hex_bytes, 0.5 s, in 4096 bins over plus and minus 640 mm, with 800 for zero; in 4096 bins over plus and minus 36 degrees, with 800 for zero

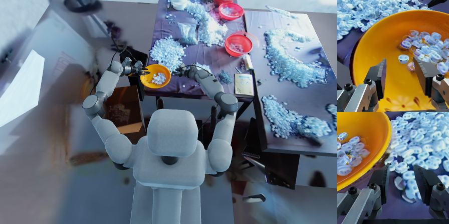R 62 1134 975, -62 53 58, 68 1 73, 34. L -150 1099 943, 66 62 43, 54 1 -84, 35. Camera 1174, 1 89 46, 100 -1 0

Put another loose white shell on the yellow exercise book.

7CE80C86A76A809848A6B800800800800800800A5A
